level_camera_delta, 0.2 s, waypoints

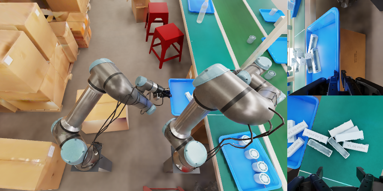R 629 878 536, 0 100 0, 96 0 29, 79. L 226 1024 596, 77 64 -1, -64 77 0, 13. Camera 1015, 2 86 50, 100 -2 0

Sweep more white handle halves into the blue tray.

R507499498500504500499 L500500500500500500487
